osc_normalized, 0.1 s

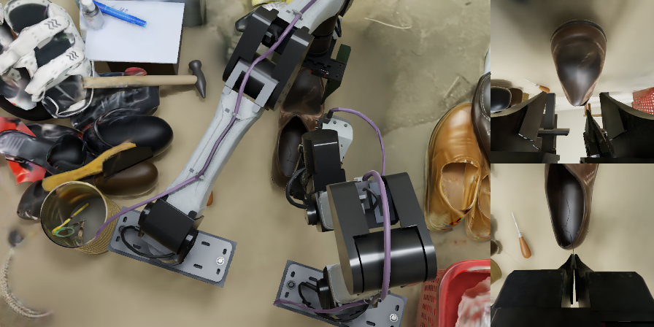R 201 -26 114, 47 25 -84, 10 -97 -23, 0. L 382 24 93, -32 -1 -95, -1 -100 2, 87. Camera -82 -9 1239, 24 8 -97, 31 -95 0

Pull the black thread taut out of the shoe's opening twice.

[0.000, 0.009, -0.008, -0.021, 0.011, -0.008, 1.00, 0.012, 0.021, -0.037, -0.004, -0.033, 0.011, -1.00]
